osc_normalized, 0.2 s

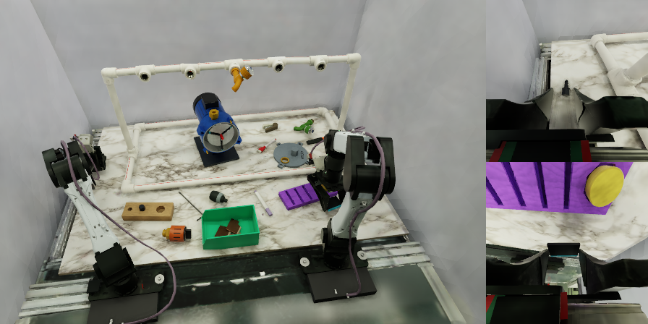R 187 -359 66, 0 0 -100, 29 -96 0, 62. L 552 494 32, 98 -9 -16, -9 -100 0, 44. Camera -425 22 886, 71 -9 -70, -12 -99 0

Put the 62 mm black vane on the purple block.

[0.138, 0.117, 0.010, 0.002, 0.003, 0.008, 0.52, 0.000, 0.000, 0.000, 0.000, 0.000, 0.000, -0.03]
